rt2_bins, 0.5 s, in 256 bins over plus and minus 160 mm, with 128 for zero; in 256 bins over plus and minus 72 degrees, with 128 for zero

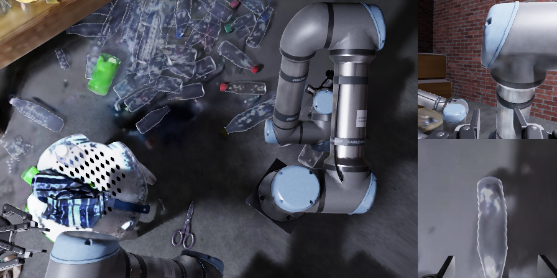R 71 -650 109, 3 -38 -93, -100 -7 0, 88. L 372 215 789, -84 -53 8, -53 85 5, 40. Camera 91 15 1844, 12 -17 -98, -80 -60 0

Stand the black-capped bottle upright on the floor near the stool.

0 130 106 74 128 128 128 0 128 128 128 128 128 128 137
